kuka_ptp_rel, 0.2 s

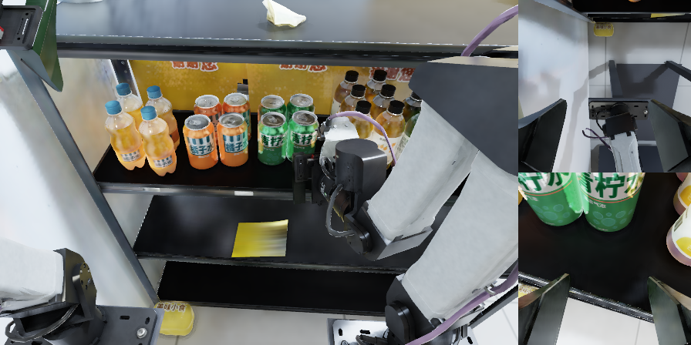R joints 22 93 7 66 8 2, 312 -124 331, 91 23 -33, 25 -97 0, 78. L joints 18 70 100 -93 8 16, 190 278 608, 46 0 -89, 1 -100 0, 87. Camera -139 -32 790, 71 4 -71, 6 -100 0

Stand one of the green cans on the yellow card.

R: PTP_REL {A1 -0.29, A2 1.05, A3 1.19, A4 -0.20, A5 -0.29, A6 0.16}
R: GRIP(77.8)
